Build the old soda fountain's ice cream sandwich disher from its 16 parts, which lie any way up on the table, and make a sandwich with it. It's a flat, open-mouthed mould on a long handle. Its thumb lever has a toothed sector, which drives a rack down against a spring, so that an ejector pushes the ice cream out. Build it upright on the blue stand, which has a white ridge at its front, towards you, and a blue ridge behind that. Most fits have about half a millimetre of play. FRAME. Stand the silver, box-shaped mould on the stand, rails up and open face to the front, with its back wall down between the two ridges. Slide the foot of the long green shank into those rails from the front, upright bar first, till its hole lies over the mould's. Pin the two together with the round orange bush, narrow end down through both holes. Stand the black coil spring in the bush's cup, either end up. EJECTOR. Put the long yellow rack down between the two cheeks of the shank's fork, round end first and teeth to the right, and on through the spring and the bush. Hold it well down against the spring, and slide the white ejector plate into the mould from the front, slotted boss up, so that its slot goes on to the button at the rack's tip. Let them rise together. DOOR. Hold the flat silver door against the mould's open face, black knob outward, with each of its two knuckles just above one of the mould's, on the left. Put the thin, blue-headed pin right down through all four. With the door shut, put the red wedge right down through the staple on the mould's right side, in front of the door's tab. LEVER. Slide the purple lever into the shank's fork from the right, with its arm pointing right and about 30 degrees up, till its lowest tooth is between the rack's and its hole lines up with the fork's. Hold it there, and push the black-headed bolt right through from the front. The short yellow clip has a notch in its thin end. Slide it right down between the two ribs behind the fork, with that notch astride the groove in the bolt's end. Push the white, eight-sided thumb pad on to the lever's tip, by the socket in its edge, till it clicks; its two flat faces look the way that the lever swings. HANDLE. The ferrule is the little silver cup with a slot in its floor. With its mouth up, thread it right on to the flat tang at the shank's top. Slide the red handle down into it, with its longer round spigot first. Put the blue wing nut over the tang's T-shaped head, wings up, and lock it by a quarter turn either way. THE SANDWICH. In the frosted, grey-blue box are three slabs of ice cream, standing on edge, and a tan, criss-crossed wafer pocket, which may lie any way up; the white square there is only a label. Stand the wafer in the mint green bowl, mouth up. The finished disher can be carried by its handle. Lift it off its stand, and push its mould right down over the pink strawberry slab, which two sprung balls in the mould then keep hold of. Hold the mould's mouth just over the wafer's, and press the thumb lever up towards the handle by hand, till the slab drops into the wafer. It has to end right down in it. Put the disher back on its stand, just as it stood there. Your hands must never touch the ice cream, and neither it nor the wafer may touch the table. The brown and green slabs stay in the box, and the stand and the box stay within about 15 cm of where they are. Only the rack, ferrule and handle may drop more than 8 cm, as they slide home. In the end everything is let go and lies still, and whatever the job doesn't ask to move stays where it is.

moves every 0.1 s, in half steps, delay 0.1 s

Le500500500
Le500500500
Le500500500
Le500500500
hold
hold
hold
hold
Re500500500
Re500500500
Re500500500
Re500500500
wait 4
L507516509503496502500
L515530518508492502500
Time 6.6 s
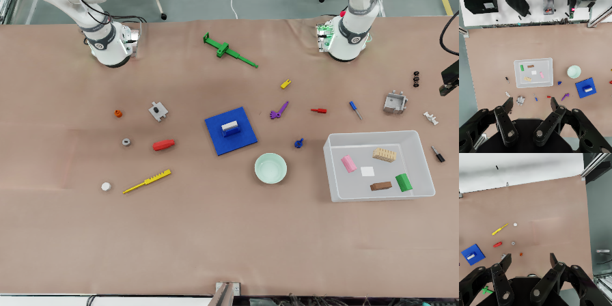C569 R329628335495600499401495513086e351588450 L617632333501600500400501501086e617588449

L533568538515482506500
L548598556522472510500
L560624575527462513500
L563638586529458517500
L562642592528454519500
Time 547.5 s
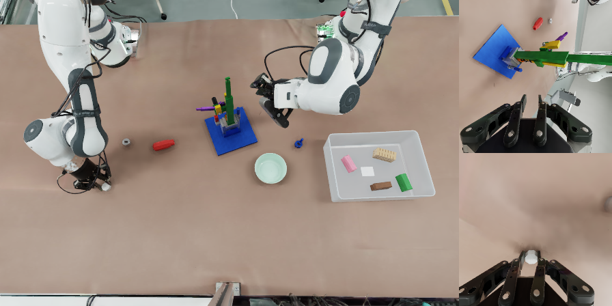C569 R369755313515596478580500560029e388618413 L512696387449567554441427534028e599593440

L505422531465564481500
R500496500 L498434527466562482500
R500490500 L497444521467562485500
R504472505500496500490 L494456518469560486500
R508454510503492499490 L493462512470556487500
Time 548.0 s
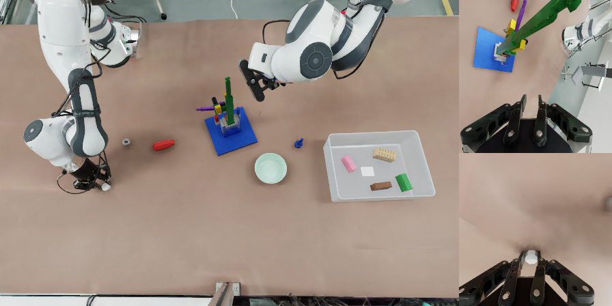C569 R369755312516596478580501560029e387617414 L511684395477581554457441568028e599591446

R532434528506472497490 L490468508472552488500
R557416550512452495490 L488472505474550489500
R592402580520426493490 L485478503474550489500
R614396602523406493490 L482482499475550488500
R628390614524394495490 L474486496475552488500
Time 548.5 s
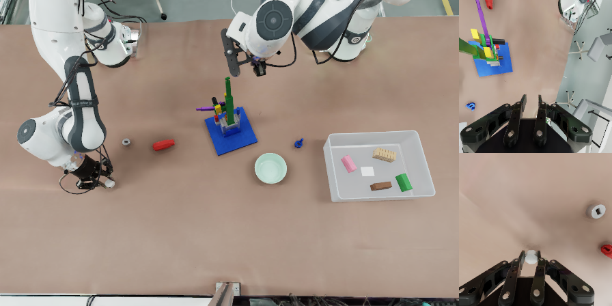C569 R380743317523597490557495582029e386612419 L509679400498589546480455587028e595591448

R630388618523390500490 L468490495475554488500
R629386613522388506490 L455494497471564485500
R627386607520390509490 L447496499469572486500
R623388598515392514490 L433500500465584484500
R620390592512394519490 L424502499463592483500
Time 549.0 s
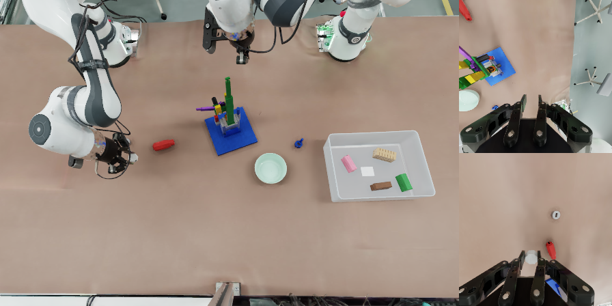C569 R408723335520596518489484598029e384603429 L503679404519594527516470594028e588594449

R619392586508398526490 L414508496463596480500
R617392581504400528490 L406512494462598478500
R615396572500406532490 L400518485462598478500
R612400566496412535490 L397520481462596478500
R598410555492424537490 L394524475463596476500
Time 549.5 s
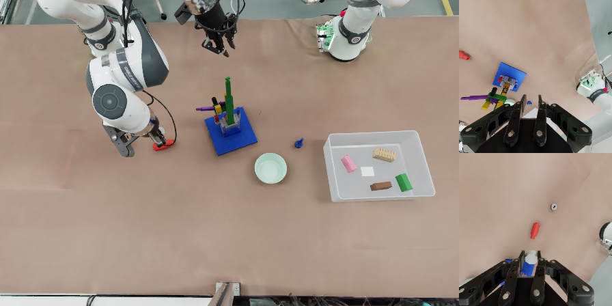C569 R436704350493597523434478572029e389602436 L489682407537592486569483570028e576599452

R586422544490432536490 L390524470463596476500
R567442528490448533490 L387526464463594476500
R551460516489460531490 L385526463463594476500
R532480505492474525490 L388524457463590476500
R519490499492482521490 L395522454463590476500
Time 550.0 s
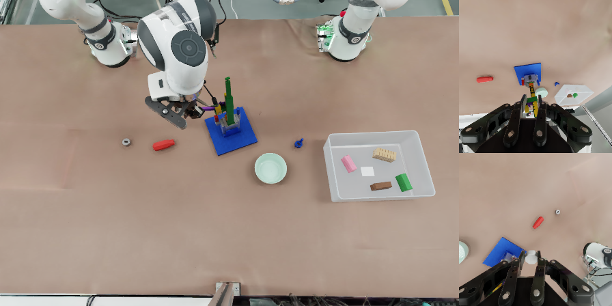C569 R454693360474596513416472547029e396604441 L471689404530578445595479521028e566605455

R504496493494490518490 L407520452463584476500
R495496492495494516490 L416516453463580476500
R488494493495498513490 L428510453465572477500
R485494494495498513490 L435504453467566478500
R484492495495500513490 L443500455467560481500
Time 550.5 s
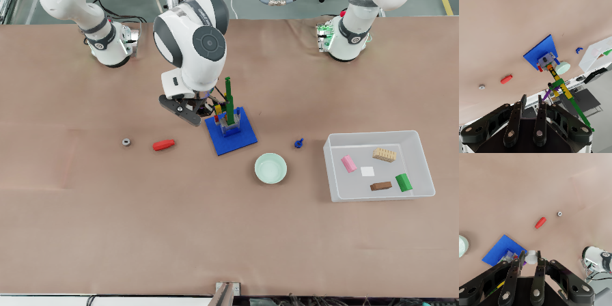C569 R457694360472595511415470544029e400606441 L456694396507561421591463480028e563608456

R484490495495500513490 L446496457469556482500
R482490494495500513490 L453496461471550483500
R481490496495500513490 L456494465474546485500
R481492496495500513490 L459492467475542488500
R481492496495500513490 L463490469477540489500
